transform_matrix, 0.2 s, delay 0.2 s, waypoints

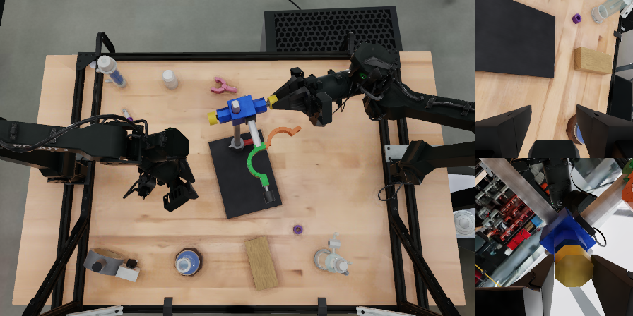R 98 -78 310, -26 96 1, -71 -20 67, 26. L -61 108 158, -34 -52 -78, -82 -23 52, 46. Camera -160 -3 949, 21 1 -98, 0 -100 -1
right matrix: -0.649 -0.714 -0.265 0.098 -0.172 -0.201 0.964 -0.078 -0.741 0.671 0.008 0.310; gripper: 0.026
left matrix: 0.453 -0.823 -0.343 -0.061 -0.821 -0.234 -0.521 0.108 0.349 0.518 -0.781 0.158; gripper: 0.046

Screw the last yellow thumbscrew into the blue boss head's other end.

right matrix: -0.961 0.017 -0.275 0.097 -0.275 -0.007 0.961 -0.076 0.014 1.000 0.012 0.310; gripper: 0.000
left matrix: 0.453 -0.823 -0.342 -0.061 -0.821 -0.236 -0.520 0.108 0.347 0.516 -0.783 0.158; gripper: 0.047
